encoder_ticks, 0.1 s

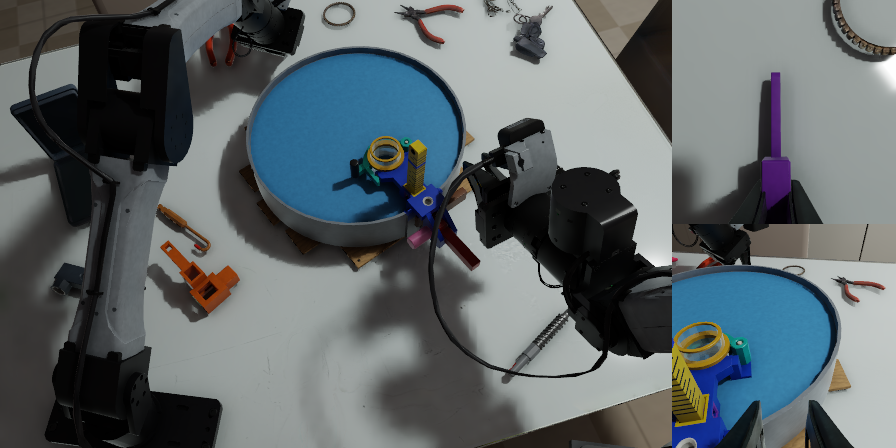R joints 36 87 20 50 1 1, 319 -75 126, 79 54 -29, 56 -83 0, 23. L joints -6 149 125 -37 4 7, 607 227 16, 48 -11 -87, -23 -97 0, 11. Camera -88 -1 737, 46 12 -88, 13 -99 -7
2456,3036,2279,2615,2062,2057,23,1980,3739,3470,1623,2090,2125,11

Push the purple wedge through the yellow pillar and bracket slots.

2457,3029,2280,2607,2056,2060,22,1981,3736,3474,1617,2092,2125,0
